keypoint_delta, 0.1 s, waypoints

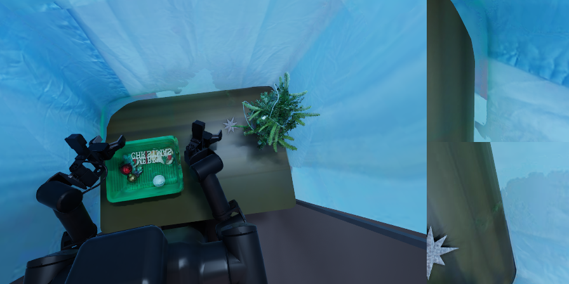R -9 866 234, 39 55 74, 92 -16 -36, 107. L -435 771 169, 13 57 81, 98 -18 -2, 107. Camera 971, 0 98 18, 100 0 0

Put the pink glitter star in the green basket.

R517520530555503494513523435 L499500500501500501501500501
